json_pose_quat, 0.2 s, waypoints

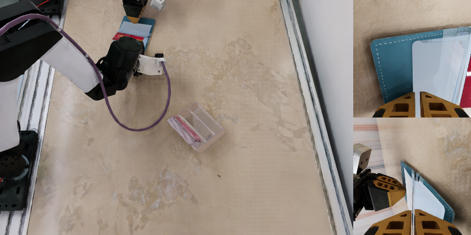R 291 51 40, 21 89 -41, -12 -39 -91, 0. L 274 175 18, -11 -41 -91, -23 -88 42, 0. Camera 382 -537 753, 2 44 -90, 100 -3 1
{"right": {"position": [0.291, 0.051, 0.040], "rotation": [0.540, -0.833, 0.110, -0.058], "gripper": 0.000}, "left": {"position": [0.274, 0.175, 0.018], "rotation": [0.213, 0.968, -0.126, -0.027], "gripper": 0.000}}

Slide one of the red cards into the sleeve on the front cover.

{"right": {"position": [0.294, 0.055, 0.042], "rotation": [0.546, -0.829, 0.108, -0.063]}, "left": {"position": [0.273, 0.175, 0.017], "rotation": [0.212, 0.969, -0.121, -0.028]}}
